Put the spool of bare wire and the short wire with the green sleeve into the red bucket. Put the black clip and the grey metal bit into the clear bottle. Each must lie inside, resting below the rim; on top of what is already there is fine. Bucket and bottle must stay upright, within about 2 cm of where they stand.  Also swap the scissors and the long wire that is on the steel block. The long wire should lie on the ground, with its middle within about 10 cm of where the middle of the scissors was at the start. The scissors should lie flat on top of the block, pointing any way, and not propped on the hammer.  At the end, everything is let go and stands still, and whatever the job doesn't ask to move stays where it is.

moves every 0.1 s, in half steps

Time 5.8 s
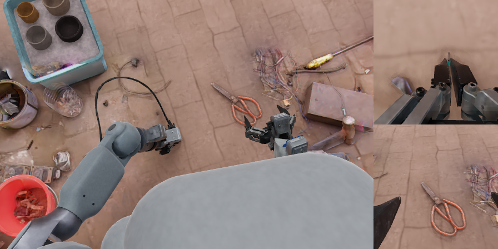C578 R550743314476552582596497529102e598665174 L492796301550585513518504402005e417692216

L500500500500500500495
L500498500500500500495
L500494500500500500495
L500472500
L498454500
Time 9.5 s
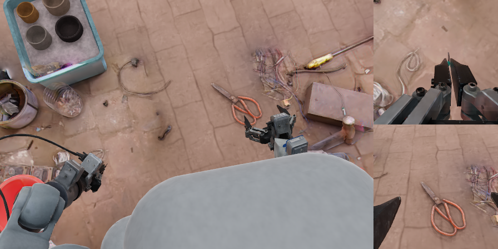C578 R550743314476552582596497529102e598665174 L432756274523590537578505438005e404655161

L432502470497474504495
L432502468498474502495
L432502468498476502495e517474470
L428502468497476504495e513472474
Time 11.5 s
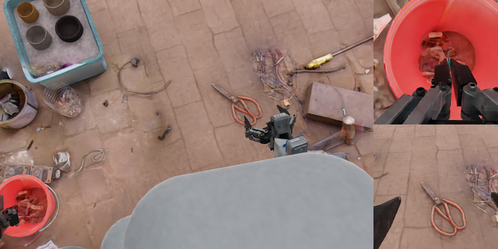C578 R550743314476552582596497529102e598665174 L367763243489594533599507512005e412645148

L488568488496486497495
L496558499500490500496
L500548500500492500496e483510519
L502530498e473490516
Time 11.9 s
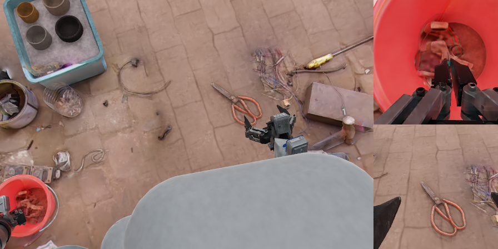C578 R550743314476552582596497529102e598665174 L366773242488594532598506519005e411650152

L498522498
L501526494
L500526498
L498520502e477492514
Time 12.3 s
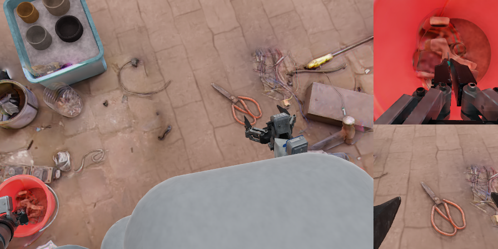C578 R550743314476552582596497529102e598665174 L366777242488594531598506519005e409650154

L498518502e473488516
L499518496
L503520494
L500516502
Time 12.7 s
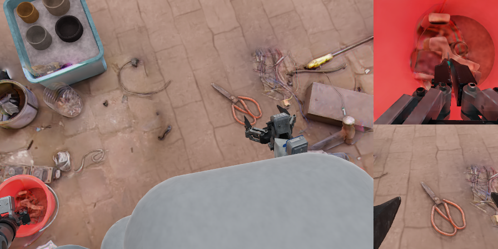C578 R550743314476552582596497529102e598665174 L366780241488594531598506519005e405649156

L498510502500500500520e482492511
L498506500500500500520e480486511
L498502498500500502517
L503504494500500500506
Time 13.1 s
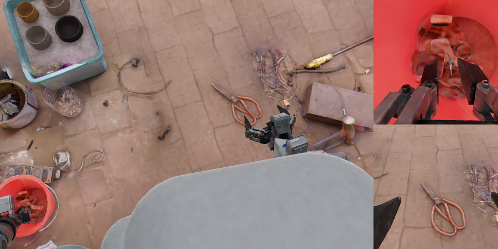C578 R550743314476552582596497529102e598665174 L365781242487594531598507519023e403648157

L504502499
hold
hold
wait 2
L500458498
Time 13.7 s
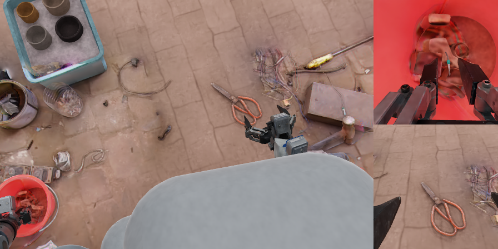C578 R550743314476552582596497529102e598665174 L366780241488594531598506519023e403646157

L500414500
L502390514495504503513
L506388523493506505513e472418495
L520418548495508503521e459438517
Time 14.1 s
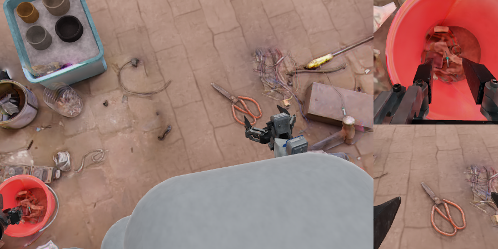C578 R550743314476552582596497529102e598665174 L366761243486595528598509518036e401635154

L531450558493510503514
L525474543496506501509
L524486551498504502515e459490542
L529496560494504501513e443490563
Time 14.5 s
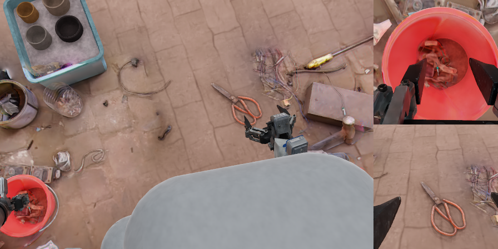C578 R550743314476552582596497529102e598665174 L370757250486596524598511516050e395632159

L537498571493510503509
L537500569493508503500
L539500569493508503500e444498590
L536498575493508503500e435482609
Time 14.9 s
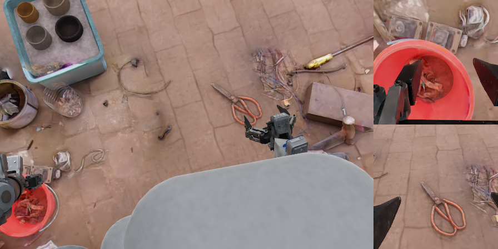C578 R550743314476552582596497529102e598665174 L378757265485597519599514510058e383633176

L533500568493508503500
L531504568493506503500
L528522562493506505500e483542576
L526534563495506503500e486538585
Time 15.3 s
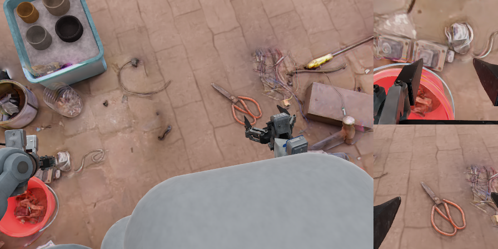C578 R550743314476552582596497529102e598665174 L384759276483597514598516506058e377637191

L514550539493506503500
L504560527493506505500
L503564509493506505500
L497554508495504503500
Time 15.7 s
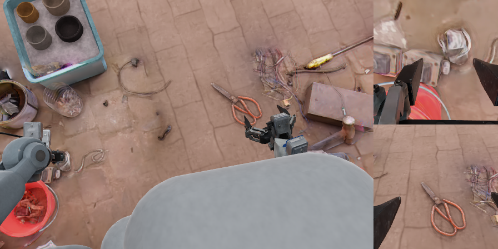C578 R550743314476552582596497529102e598665174 L386772281481598510598519500058e378647203

L497544504496502501500
L497522504
L499518504
L499520506500502502500e496498526
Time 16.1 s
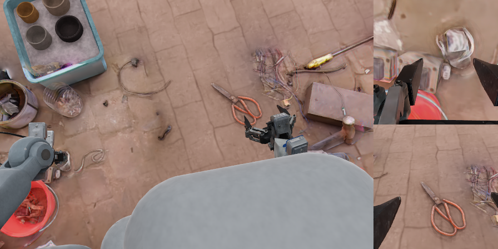C578 R550743314476552582596497529102e598665174 L386778281480598509598520499058e379650205

L502522502e495496532
L495514505
L493512505498500502500
L499512506
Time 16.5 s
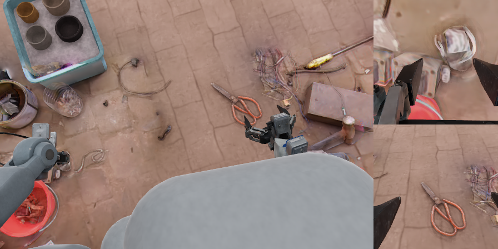C578 R550743314476552582596497529102e598665174 L386781281479598507598521498058e379650209

L501512506e496496522
L499512504e494492525
L497506504
L497500504
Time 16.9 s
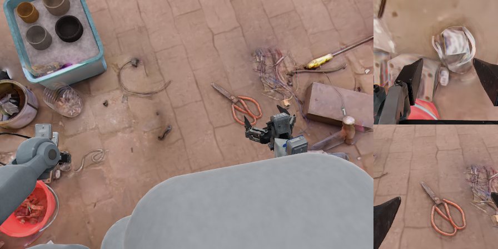C578 R550743314476552582596497529102e598665174 L386784280479598507598521498058e378650212

L499498506
L499498506
L499498504
hold
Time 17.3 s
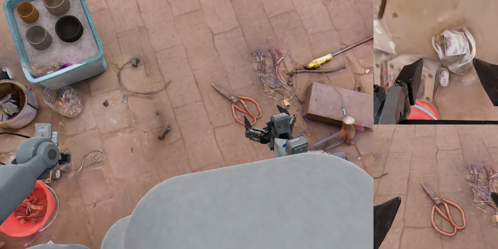C578 R550743314476552582596497529102e598665174 L386783281479598507598521498058e378651212

hold
L502512502500498500500
L504526503500494500500
L506532501500492500500
L502528498500492500500
